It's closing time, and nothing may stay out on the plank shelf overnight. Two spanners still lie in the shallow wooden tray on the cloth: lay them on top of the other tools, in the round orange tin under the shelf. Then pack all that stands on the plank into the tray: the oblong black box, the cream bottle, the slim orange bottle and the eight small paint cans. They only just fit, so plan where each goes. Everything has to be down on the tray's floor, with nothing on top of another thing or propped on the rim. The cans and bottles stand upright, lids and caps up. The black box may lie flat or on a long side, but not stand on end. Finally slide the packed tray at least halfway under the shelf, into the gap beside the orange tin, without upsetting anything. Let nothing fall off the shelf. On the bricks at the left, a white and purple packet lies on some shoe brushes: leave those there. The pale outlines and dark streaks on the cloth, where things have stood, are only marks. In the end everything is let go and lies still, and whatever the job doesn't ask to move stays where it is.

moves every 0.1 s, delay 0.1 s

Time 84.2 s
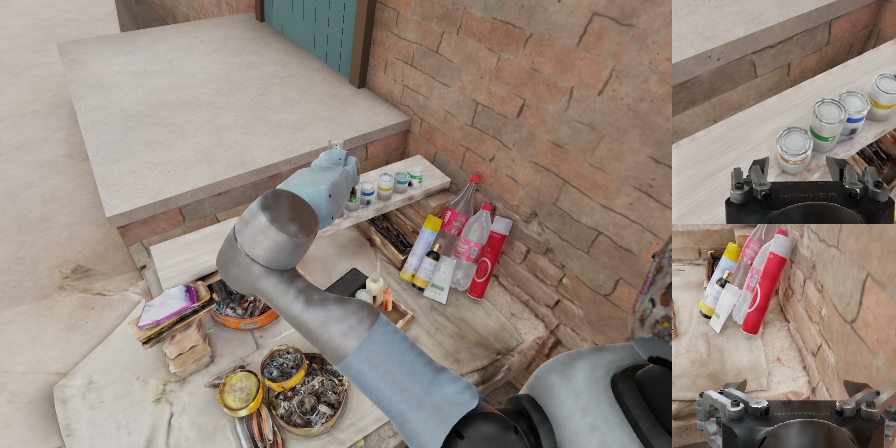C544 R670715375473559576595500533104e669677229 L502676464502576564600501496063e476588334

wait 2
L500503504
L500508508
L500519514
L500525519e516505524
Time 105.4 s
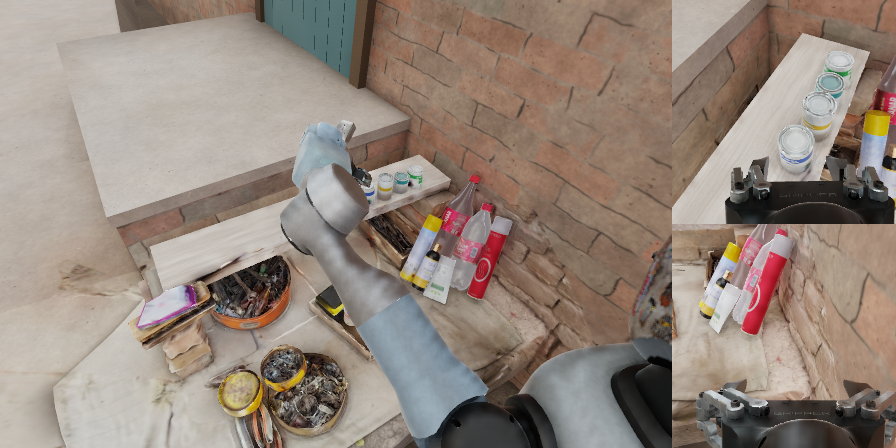C544 R670715375473559576595500533104e669677229 L521676482535577553583501444063e494593355

L501498501
L501498500
hold
hold
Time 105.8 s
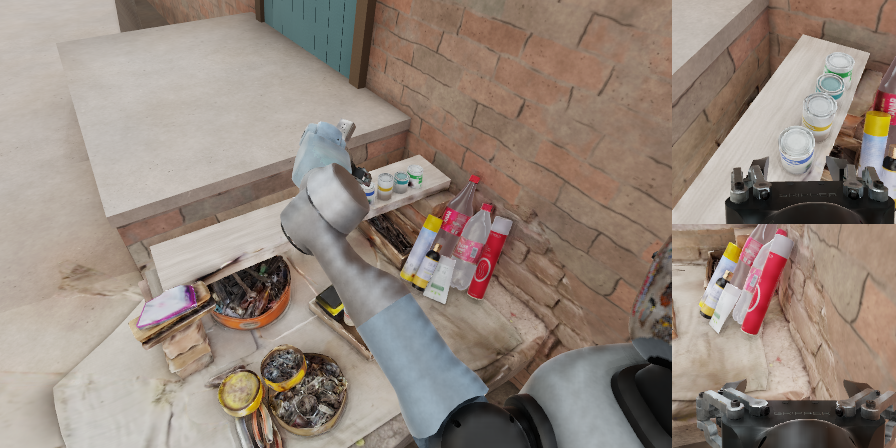C544 R670715375473559576595500533104e669677229 L521676482535577553583501444063e494593355

hold
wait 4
L502505504
L504509507
L508519512
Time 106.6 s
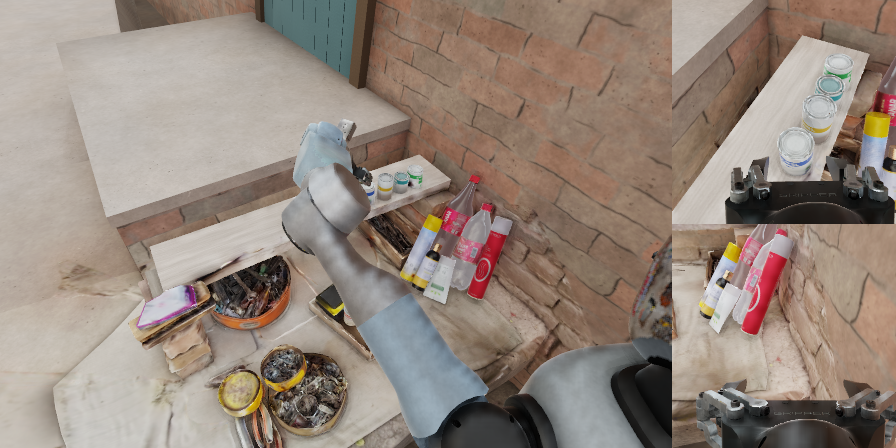C544 R670715375473559576595500533104e669677229 L521676483535577553582501443063e495593355

L510524515
L510525515
L507521514
L505515511
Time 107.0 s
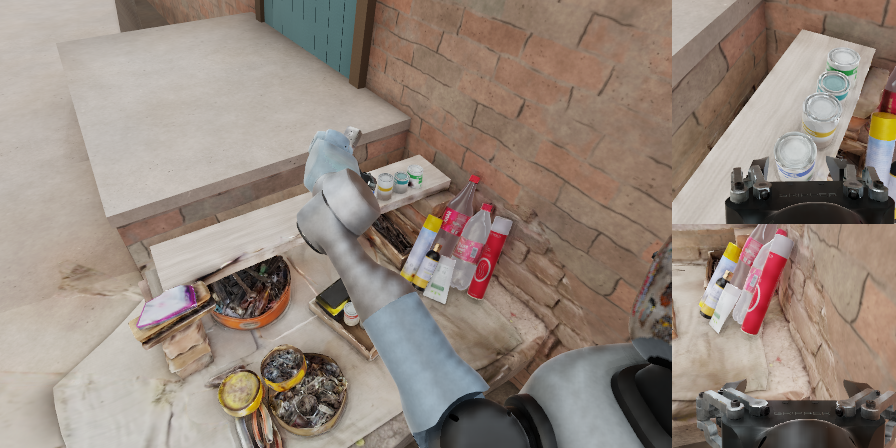C544 R670715375473559576595500533104e669677229 L525684488535577553582501443063e500600361

L504512508
L502507505
L501505503
L500502502500500500473
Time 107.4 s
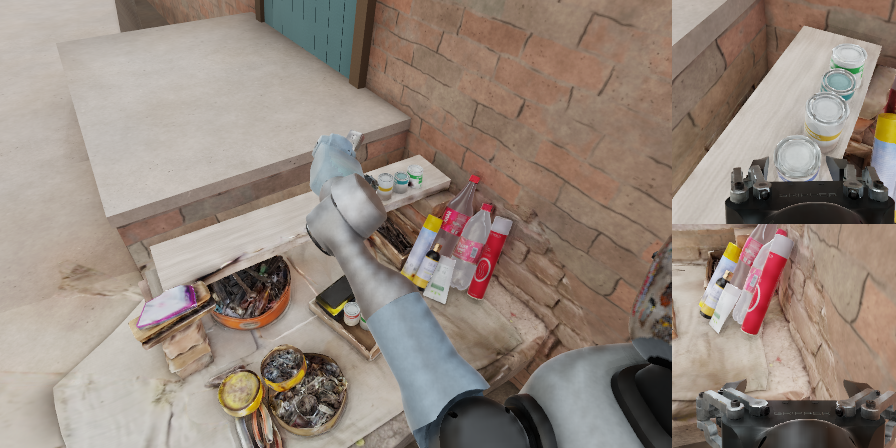C544 R670715375473559576595500533104e669677229 L527689491535577553582501443063e503604364

L500502501500500500473e505499502
L500501500500500499480
L498502499500500500487
L498502499500500500487
